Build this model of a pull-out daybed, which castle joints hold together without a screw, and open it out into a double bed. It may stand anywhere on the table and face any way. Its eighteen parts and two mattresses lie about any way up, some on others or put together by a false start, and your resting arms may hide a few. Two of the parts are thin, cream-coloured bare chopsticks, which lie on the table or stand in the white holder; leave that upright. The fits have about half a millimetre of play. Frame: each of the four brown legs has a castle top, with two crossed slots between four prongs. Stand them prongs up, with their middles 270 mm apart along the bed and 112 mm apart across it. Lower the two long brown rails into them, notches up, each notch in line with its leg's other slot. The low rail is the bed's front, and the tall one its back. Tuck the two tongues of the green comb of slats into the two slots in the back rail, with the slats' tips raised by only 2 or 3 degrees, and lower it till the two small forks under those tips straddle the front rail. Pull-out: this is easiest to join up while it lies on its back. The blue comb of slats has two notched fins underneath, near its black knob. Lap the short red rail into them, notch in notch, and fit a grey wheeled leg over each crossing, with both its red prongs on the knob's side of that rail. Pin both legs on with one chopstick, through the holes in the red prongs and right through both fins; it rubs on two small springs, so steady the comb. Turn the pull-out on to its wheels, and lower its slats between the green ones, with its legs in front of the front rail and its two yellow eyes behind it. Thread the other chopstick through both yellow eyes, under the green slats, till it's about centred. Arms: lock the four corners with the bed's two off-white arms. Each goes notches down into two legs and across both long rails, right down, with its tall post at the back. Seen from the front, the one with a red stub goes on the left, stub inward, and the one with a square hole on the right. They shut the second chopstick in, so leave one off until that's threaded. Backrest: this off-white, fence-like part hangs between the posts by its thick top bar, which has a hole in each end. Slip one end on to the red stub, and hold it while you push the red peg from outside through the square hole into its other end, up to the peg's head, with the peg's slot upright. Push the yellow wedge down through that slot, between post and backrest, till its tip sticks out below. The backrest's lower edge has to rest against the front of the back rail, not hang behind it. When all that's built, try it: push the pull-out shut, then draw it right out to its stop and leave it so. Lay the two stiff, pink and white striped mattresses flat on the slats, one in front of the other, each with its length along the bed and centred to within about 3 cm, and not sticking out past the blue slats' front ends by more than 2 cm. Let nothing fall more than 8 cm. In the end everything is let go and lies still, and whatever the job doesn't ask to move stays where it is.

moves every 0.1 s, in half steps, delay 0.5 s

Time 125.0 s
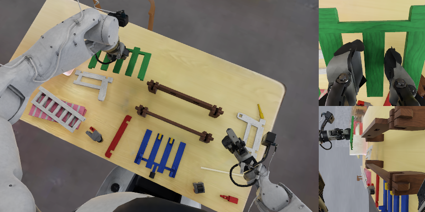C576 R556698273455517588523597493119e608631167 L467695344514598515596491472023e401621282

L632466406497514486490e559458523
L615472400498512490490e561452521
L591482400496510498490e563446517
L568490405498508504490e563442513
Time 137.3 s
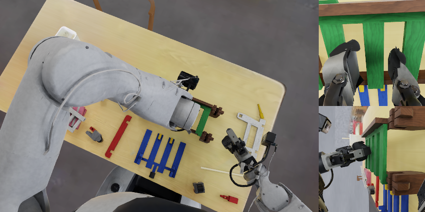C576 R556698273455517588523597493119e608631167 L516703295512596525591499459032e459581283

L500498504
hold
hold
hold
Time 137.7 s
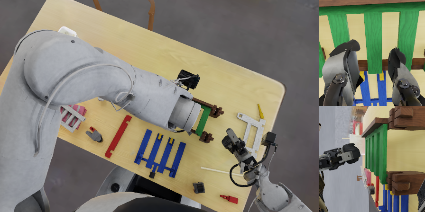C576 R556698273455517588523597493119e608631167 L516698294512596525591499459032e457577283

L491498488496500500500
L481498473494498502500
L461498442488496505500
L448498418484496507500
L437498405480496509500
L435498401480496509500e486480497
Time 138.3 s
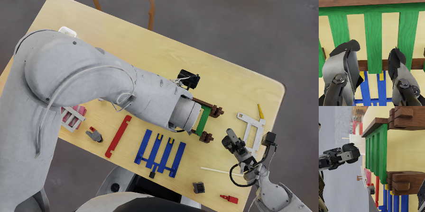C576 R556698273455517588523597493119e608631167 L516698293512596525591499459032e457576282

L435500401482496509500e490484496
L435504405482498509500
L450524424484498505500
L463542444488498503500
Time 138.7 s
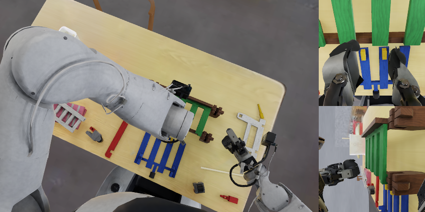C576 R556698273455517588523597493119e608631167 L506699279507599514593499462032e454574283

L476566467494498504500
L489580484
L498566496
L498548500
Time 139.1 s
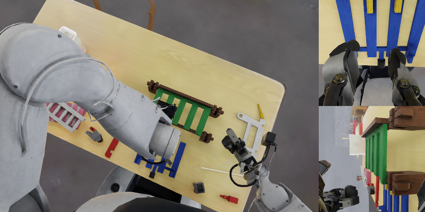C576 R556698273455517588523597493119e608631167 L494700261502600503594499465032e453575284

L500524502
L500508502
hold
hold
